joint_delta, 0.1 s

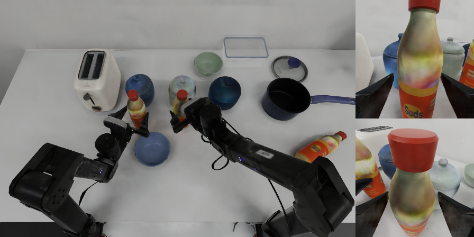R joints 37 98 55 22 0 -2, 410 -6 125, 74 55 -39, 60 -80 -1, 85. L joints -16 104 23 81 3 1, 404 164 101, 94 -35 -5, -35 -94 0, 85. Camera 49 1 758, 44 1 -90, 0 -100 -1

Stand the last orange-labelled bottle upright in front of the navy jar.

R501499501483501499503 L500494498501500500503
